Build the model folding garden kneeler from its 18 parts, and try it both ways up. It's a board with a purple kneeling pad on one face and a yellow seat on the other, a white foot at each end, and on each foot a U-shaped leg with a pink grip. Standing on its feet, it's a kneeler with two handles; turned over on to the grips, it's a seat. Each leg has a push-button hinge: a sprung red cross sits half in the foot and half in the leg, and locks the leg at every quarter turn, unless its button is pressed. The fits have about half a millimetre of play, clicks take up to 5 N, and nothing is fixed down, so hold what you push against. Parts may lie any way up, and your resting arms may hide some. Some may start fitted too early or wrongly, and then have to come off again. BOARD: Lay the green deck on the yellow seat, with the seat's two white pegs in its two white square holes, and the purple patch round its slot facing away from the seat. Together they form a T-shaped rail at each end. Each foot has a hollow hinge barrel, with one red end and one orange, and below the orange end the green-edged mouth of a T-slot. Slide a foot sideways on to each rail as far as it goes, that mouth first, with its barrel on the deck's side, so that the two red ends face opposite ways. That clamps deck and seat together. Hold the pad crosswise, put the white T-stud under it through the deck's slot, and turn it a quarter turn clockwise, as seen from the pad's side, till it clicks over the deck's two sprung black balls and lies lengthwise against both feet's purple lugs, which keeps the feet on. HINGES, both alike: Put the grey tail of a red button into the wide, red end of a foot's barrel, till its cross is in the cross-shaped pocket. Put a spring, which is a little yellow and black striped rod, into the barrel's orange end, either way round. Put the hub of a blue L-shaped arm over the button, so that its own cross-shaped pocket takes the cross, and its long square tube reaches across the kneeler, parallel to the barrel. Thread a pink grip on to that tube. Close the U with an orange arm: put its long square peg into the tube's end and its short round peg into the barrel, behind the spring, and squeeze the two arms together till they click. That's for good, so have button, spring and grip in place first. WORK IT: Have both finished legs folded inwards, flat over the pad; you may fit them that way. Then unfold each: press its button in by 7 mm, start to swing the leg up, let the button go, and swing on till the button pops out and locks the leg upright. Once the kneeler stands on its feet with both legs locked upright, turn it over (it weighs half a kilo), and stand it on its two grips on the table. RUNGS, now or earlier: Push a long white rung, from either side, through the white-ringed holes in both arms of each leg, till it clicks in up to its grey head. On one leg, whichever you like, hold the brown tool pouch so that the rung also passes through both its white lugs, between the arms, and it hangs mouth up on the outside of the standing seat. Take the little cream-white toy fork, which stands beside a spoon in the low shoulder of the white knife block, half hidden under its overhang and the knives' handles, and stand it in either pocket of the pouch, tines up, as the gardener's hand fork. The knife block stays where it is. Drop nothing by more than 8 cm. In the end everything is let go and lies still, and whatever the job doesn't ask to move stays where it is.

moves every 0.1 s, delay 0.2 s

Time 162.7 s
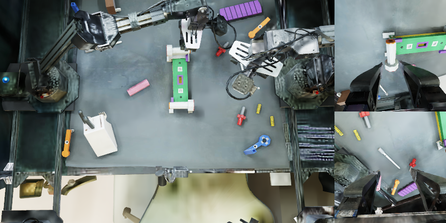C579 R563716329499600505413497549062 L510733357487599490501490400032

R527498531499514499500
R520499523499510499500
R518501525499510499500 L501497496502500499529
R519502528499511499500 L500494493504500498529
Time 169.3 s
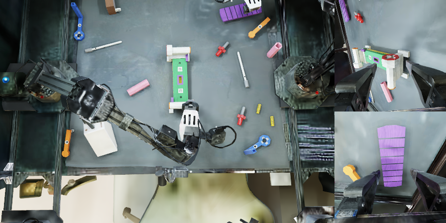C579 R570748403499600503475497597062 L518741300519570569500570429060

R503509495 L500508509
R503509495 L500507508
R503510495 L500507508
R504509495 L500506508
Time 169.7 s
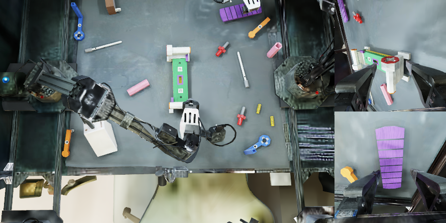C579 R569750403498600503475497597062 L519743302519570569500570429060

R504509495 L500505507
R504509495 L500504505
R504507495 L500504505
R503506495 L499504504
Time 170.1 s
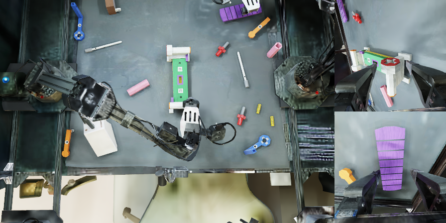C579 R569751403498600503475497597062 L519744303519570569500570429060

R504505495 L499503504500500501460
R503504495 L499503504501499501460
R503504495 L499502504500499501460
R504504495 L499503502500499501463
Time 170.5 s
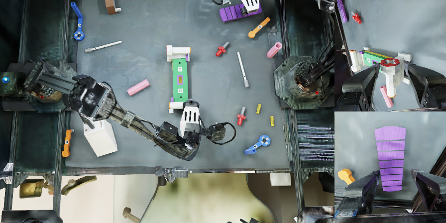C579 R569752403498600503475497597062 L519745303519570569500570429043

R503504495 L499503501500500502463
R502502497 L499503502500499501463
R501501499 L499504501
L499503502
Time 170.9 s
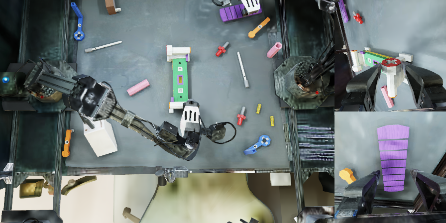C579 R570753402499600502475498597062 L519744304519569569500571429039

L499503501
L499503501
L499503501
L499502501
L499502502
L499502501
L499502501
L499503501
L499502501
L499503502
L499502502
L499502501
L499502501
L499502501
L499502501
R499501500500499500500 L499502501
R500501500 L499502501
R500505499 L499503502
R500507499 L499502501
R500505500 L499503501
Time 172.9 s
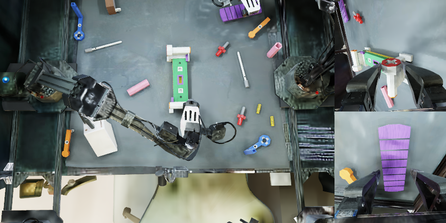C579 R570753402500600502474498597062 L519744304519569569500571429039

R500505500 L499503501
R499506500 L499503501
R499507500 L499502501
R499506500 L499503501
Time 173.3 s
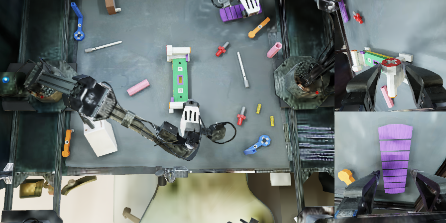C579 R570755402500600502474498597062 L519744304519569569500571429039

R499505500 L499503501
R500503500 L499502501
L499503502
L499503501
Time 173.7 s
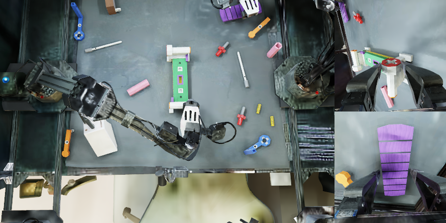C579 R570757402500600502474498597062 L519744304519569569500571429039

L499502502
L499502502
L499502501
L499502501
L500502502
L499502501
R499500500499500500460 L500502501
R500500499499500500460 L499503501
R499500500500500500460 L499503501
R499500500500500500460 L499503502
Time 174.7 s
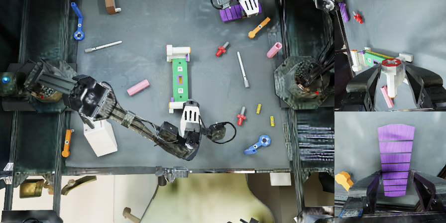C579 R570757402500600502474498597053 L519744304519569570500571429039

R499500500500500501460 L499503501
L499503502
L499503502
L499503502
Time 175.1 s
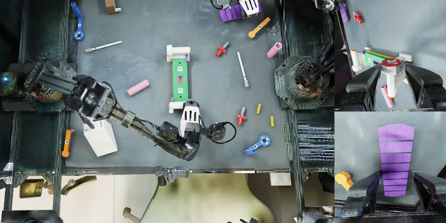C579 R570757402500600502474498596054 L519744304519569570500571429039

L499503501
L499503502
L499503501
L499503501
L499503501
R500494500 L499503501
R500488500 L499503501
R496473496500501500490 L499503501
R490459494501502501490 L499503501
R478450483502503502490 L499503502
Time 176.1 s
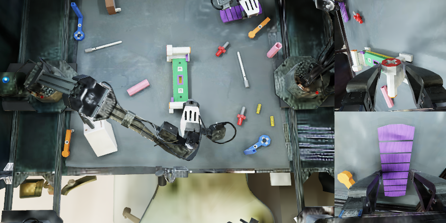C579 R571756400500600500474501597054 L519744304519569570500571429039

R469449474503504502490 L500503501
R466457471503503502490 L499503501
R469465473502502502490 L499503501
R472471475502502502490 L499503502
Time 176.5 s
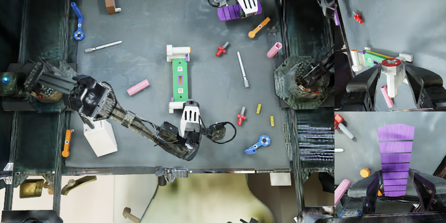C579 R565743393501600499478501598054 L519744304519569570500571429039

R481478486502502502490 L499503501
R479480484502501502490 L499503501
R476480481502502502490 L499503501
R470477475503502503490 L499503501
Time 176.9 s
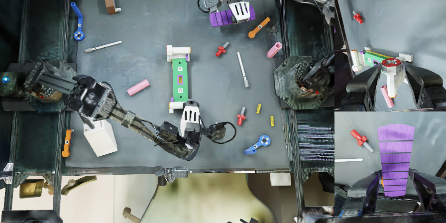C579 R557737384502600499481501598054 L519744304519569570500571429039

R477482482502501502490 L499503501
R478483483502501503490 L499503502
R476483481502502502490 L499503501
R470483474502502502490 L500502501
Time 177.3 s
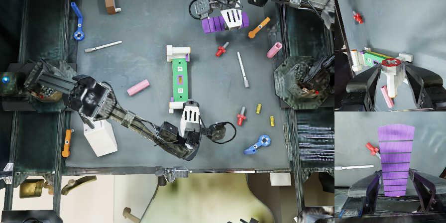C579 R550733376502600499483501598054 L519744304519569570500571429039

R477487480 L499503501
R477491481501501502490 L500503501
R475492480501503502490 L499503501
R470492473501503502490 L499503501
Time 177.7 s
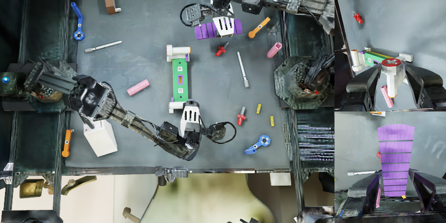C579 R542729367501600500485500599054 L519744304519569570500571429039

R476493479 L499503502
R476494479501501501490 L499503502
R474496478501503501490 L499503502
R469496473501502502490 L499503501
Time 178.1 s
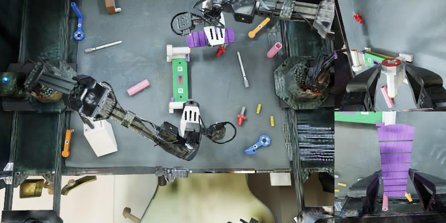C579 R535729359501600500487500599054 L519744304519569570500571429039

R477496480 L499503501
R477498481501501502490 L499503501
R474501478501503502490 L499503502
R469503472501503502490 L499503501
